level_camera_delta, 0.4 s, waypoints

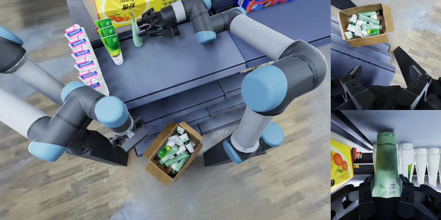R -111 598 589, -93 21 -30, 30 0 -95, 44. L -143 726 165, -1 100 1, -74 0 -67, 85. Camera 1021, 0 94 35, 100 0 0

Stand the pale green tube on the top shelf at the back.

R499502500500500500461
